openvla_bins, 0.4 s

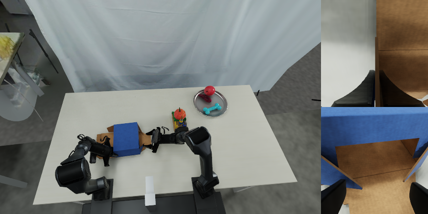R -87 210 1071, -87 14 47, 16 -83 54, 76. L -268 285 1006, 47 45 75, -14 -81 57, 3. Camera 1054, 3 -56 -83

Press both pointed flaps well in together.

93 123 132 128 117 111 230 128 129 128 128 128 128 0
